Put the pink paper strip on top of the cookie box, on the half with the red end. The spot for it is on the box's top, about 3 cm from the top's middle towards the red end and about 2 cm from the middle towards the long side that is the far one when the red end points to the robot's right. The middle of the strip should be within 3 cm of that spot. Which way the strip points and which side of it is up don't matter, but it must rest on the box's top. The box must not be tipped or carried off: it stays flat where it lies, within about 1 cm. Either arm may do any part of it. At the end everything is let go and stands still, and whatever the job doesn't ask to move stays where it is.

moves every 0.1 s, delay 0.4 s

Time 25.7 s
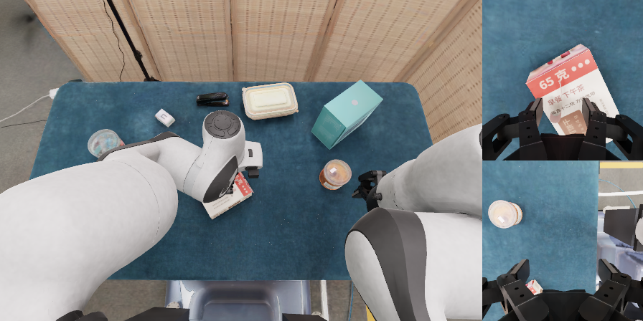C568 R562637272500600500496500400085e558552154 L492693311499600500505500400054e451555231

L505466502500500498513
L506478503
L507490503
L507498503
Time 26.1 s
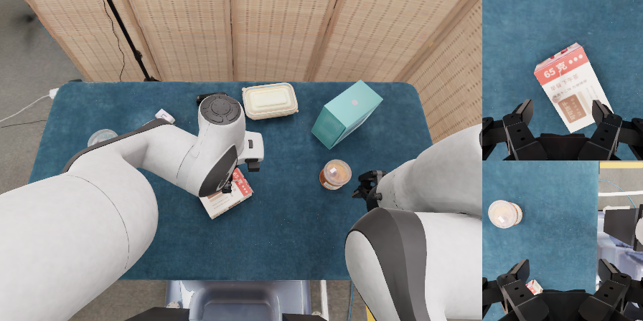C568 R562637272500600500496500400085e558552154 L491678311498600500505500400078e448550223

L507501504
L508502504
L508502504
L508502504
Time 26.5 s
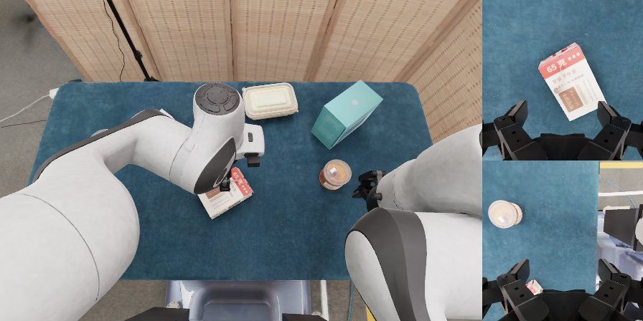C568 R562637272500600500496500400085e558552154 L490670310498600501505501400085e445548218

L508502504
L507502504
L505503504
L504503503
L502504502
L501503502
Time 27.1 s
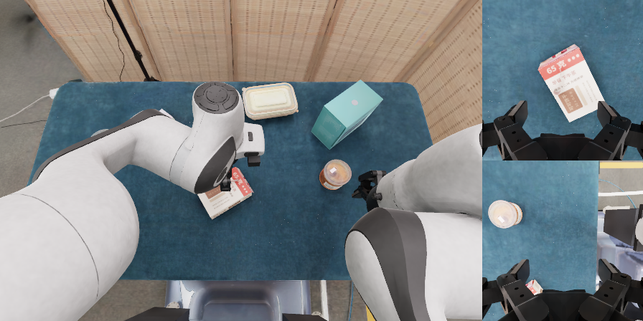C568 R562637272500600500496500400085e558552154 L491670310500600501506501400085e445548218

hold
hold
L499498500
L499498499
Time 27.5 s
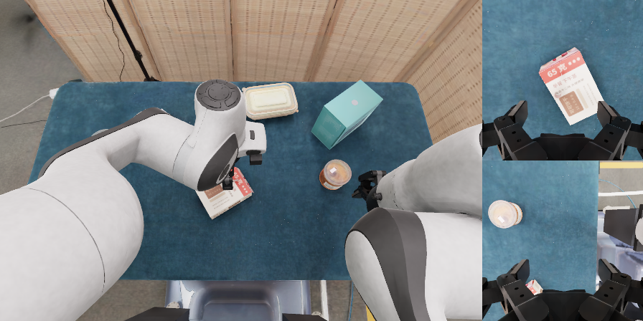C568 R562637272500600500496500400085e558552154 L492671311500600500505500400085e446549219

L500498498
L500498498
L499498498
L499498498
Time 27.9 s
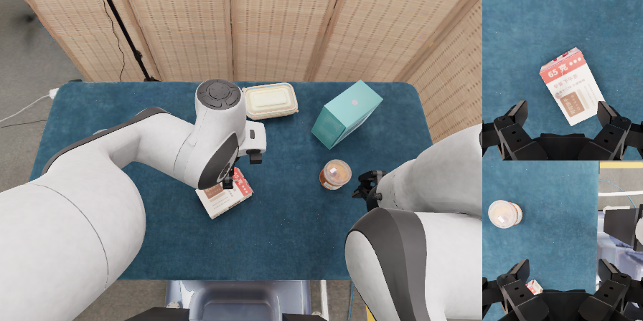C568 R562637272500600500496500400085e558552154 L493671312500600500505500400085e446549220

L499498499
L499498499
L499498499
L499498499
L499498499
L499498499
L499499498
L499499498
hold
L499501498
L499501499
L499501499
L499501499
L499501499
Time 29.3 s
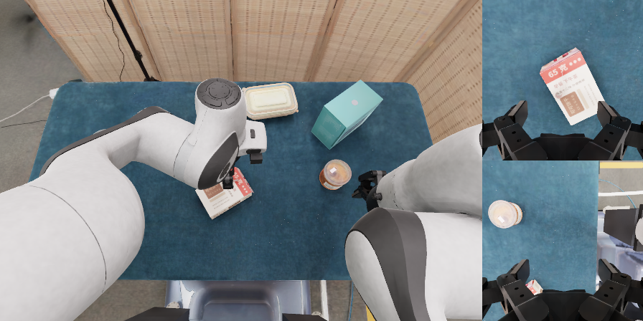C568 R562637272500600500496500400085e558552154 L493670312500600500505500400085e446549220

hold
hold
hold
hold
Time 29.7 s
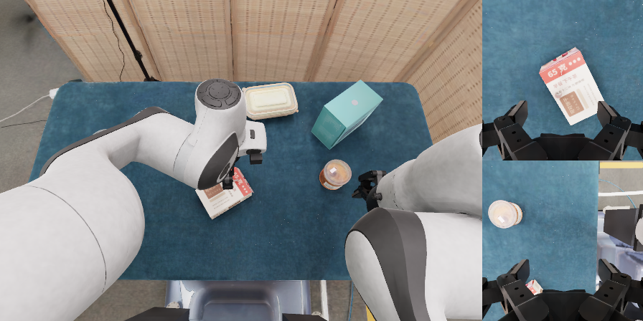C568 R562637272500600500496500400085e558552154 L492671312500600500505500400085e446549220

done
